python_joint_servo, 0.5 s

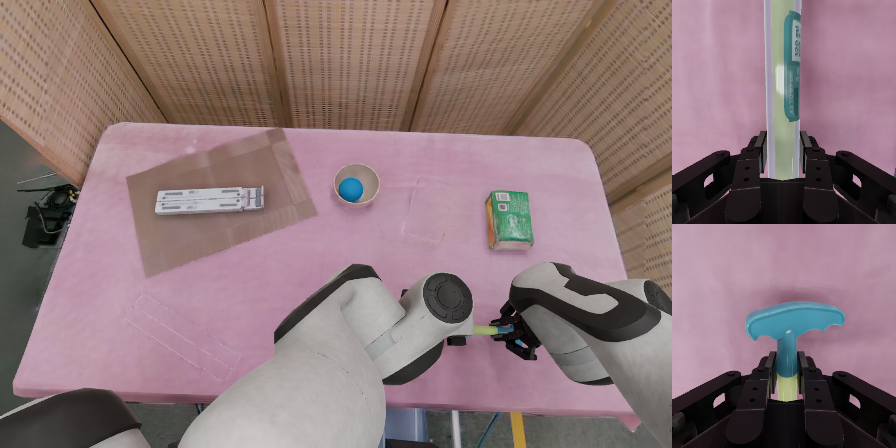R joints -3 5 -19 -154 32 147 -9, 350 -363 51, -3 29 -96, -100 -7 1, 17. L joints -54 18 4 -133 -2 151 -7, 336 -151 67, 0 0 -100, -100 -5 0, 27. Camera 226 -7 869, 39 2 -92, 8 -100 1
right.servo_j([-0.051, 0.089, -0.331, -2.689, 0.555, 2.568, -0.165])
right.gripper.move(0.017)
left.servo_j([-0.937, 0.310, 0.065, -2.320, -0.038, 2.628, -0.114])
left.gripper.move(0.027)

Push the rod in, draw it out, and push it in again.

right.servo_j([-0.068, 0.050, -0.348, -2.770, 0.567, 2.595, -0.215])
right.gripper.move(0.000)
left.servo_j([-0.988, 0.307, 0.059, -2.384, -0.039, 2.689, -0.172])
left.gripper.move(0.000)
